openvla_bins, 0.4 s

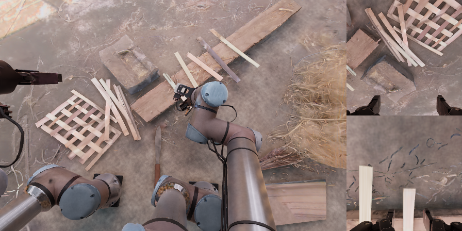R 75 -73 782, -17 -3 99, -82 56 -12, 48. L -369 -112 466, 7 -24 97, -100 -8 5, 88. Camera 837, -4 -25 -97

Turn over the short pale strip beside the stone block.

124 127 152 128 128 128 139 128 128 128 128 128 128 255
